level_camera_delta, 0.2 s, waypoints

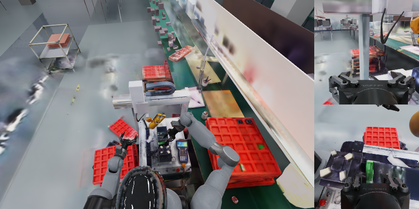R 39 1124 558, -54 83 -14, -24 0 97, 46. L -244 1091 610, 19 26 95, 98 0 -20, 102. Camera 1282, -2 76 64, 100 2 0

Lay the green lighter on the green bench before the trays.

R502501502500500499501
